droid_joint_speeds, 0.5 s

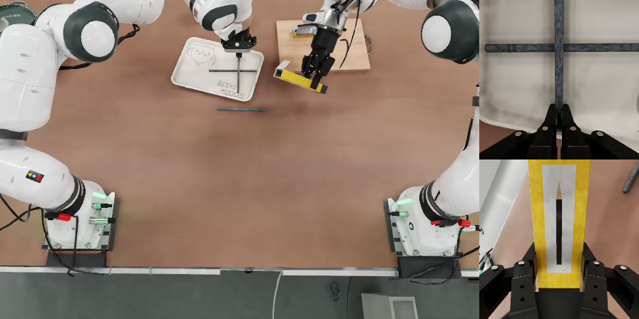R joints 19 44 4 -91 34 84 -97, 385 -186 112, -83 29 -48, 56 44 -70, 45. L joints -20 59 -29 -76 36 129 121, 579 48 23, 8 0 -100, 0 100 0, 7. Camera -222 21 1028, 35 2 -94, 2 -100 -1

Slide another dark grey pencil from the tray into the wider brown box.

[0.00, 0.00, 0.00, 0.00, 0.00, 0.00, 0.00, 0.94, -0.01, -0.13, 0.01, -0.09, -0.01, -0.02, -0.10, 1.00]
